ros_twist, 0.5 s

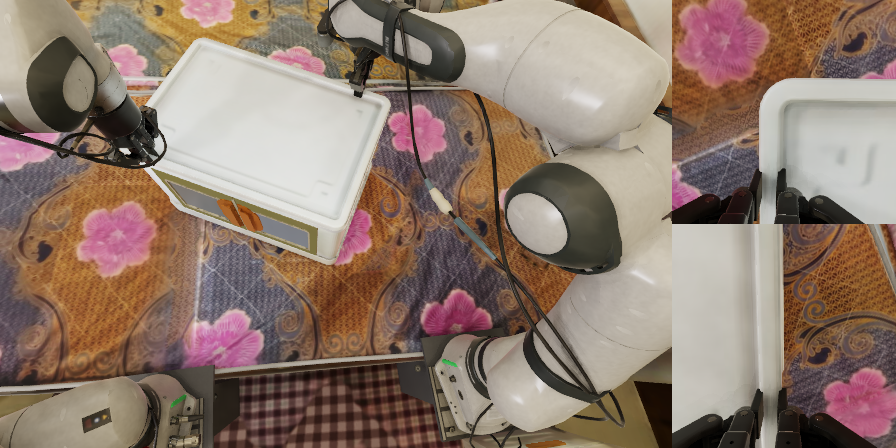R 645 -156 319, -1 0 -100, 89 -46 -1, 16. L 490 309 319, 1 0 -100, 89 -46 1, 16. Camera 67 12 925, 36 -11 -93, -12 -99 7

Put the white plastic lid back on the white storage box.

right_twist: {linear: {x: 0.002, y: 0.001, z: 0.003}, angular: {x: 0.00, y: -0.01, z: 0.01}}
right_gripper: {position: 0.040}
left_twist: {linear: {x: 0.000, y: 0.000, z: 0.002}, angular: {x: 0.00, y: 0.01, z: 0.01}}
left_gripper: {position: 0.040}
